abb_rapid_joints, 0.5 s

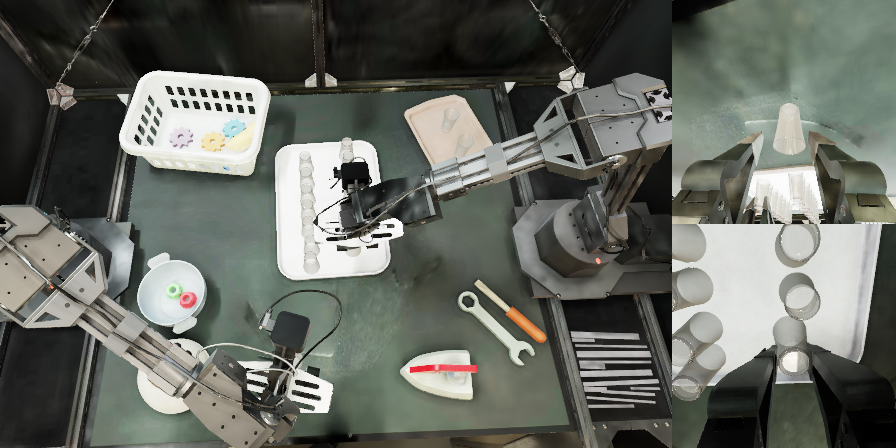R joints 3 19 12 -13 58 97, 19 -56 51, 17 3 -99, 4 -100 -2, 25. L joints -38 32 -8 27 77 -120, -207 62 59, 41 -15 -90, 27 96 -3, 51. Camera -295 -3 842, 41 -2 -91, -5 -100 0
T_ROB_R: MoveAbsJ [3.1,18.9,12.2,-12.8,58.0,97.1], vmax, fine, tool0;
T_ROB_R: g_MoveTo 25.5;
T_ROB_L: MoveAbsJ [-38.5,32.3,-7.6,26.6,77.1,-120.4], vmax, fine, tool0;
T_ROB_L: g_MoveTo 51.4;

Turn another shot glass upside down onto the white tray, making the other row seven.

T_ROB_R: MoveAbsJ [2.7,19.3,12.9,-13.0,57.5,96.7], vmax, fine, tool0;
T_ROB_R: g_MoveTo 19.8;
T_ROB_L: MoveAbsJ [-37.2,33.9,-6.4,26.7,75.9,-120.2], vmax, fine, tool0;
T_ROB_L: g_MoveTo 52.4;
